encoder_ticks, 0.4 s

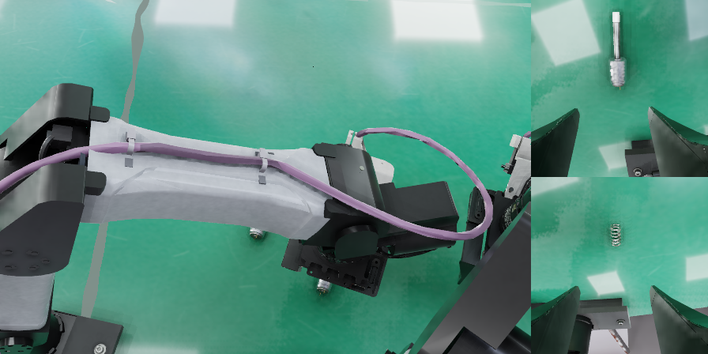R joints -29 82 55 -61 -2 -21, 177 -334 91, 5 0 -100, -12 -99 -1, 65. L joints -71 114 90 -59 -19 -63, 151 -130 85, 35 -1 -94, -12 -99 -4, 65. Camera -93 -99 702, 51 11 -86, 21 -98 0
1723,2977,2671,1359,2029,1805,65,1239,3341,3069,1379,1828,1336,65

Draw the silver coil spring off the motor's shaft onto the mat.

1724,2971,2684,1352,2025,1802,66,1239,3323,3079,1375,1829,1336,66
